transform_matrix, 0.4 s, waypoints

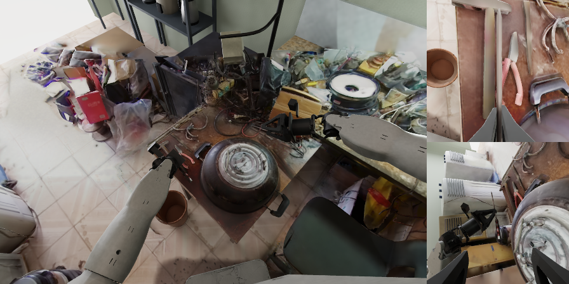R 560 -228 288, 41 80 -43, 1 -47 -88, 60. L 604 138 109, 54 -8 -84, 44 -82 37, 5. Base. Head -12 58. Camera 170 46 915, 52 -10 -85, -22 -98 -2
right matrix: 0.911 0.009 0.412 0.560 -0.359 -0.473 0.805 -0.228 0.202 -0.881 -0.428 0.288; gripper: 0.060
left matrix: 0.713 0.445 0.542 0.604 0.571 -0.817 -0.080 0.138 0.407 0.366 -0.837 0.109; gripper: 0.005
base: 0.000 0.000 0.000
head: -0.211 1.011

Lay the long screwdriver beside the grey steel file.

right matrix: 0.908 0.013 0.419 0.556 -0.350 -0.526 0.775 -0.243 0.230 -0.851 -0.473 0.289
left matrix: 0.708 0.480 0.518 0.604 0.541 -0.840 0.040 0.145 0.454 0.252 -0.854 0.085; gripper: 0.000
